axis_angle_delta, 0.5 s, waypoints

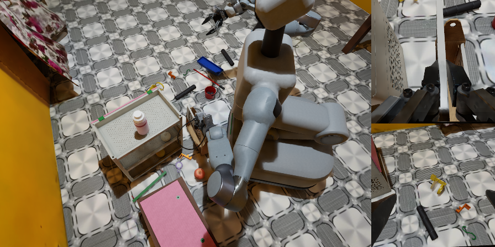R 302 -449 534, 77 31 -57, 39 -92 2, 101. L 266 52 278, 43 -63 -65, -83 -55 -1, 9. Camera 208 707 1366, 9 -49 -87, -98 -18 0

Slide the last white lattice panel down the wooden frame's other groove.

left position: -0.4 0.4 -1.2; rotation: 0.34 0.91 0.23 0.7; gripper: 0.0
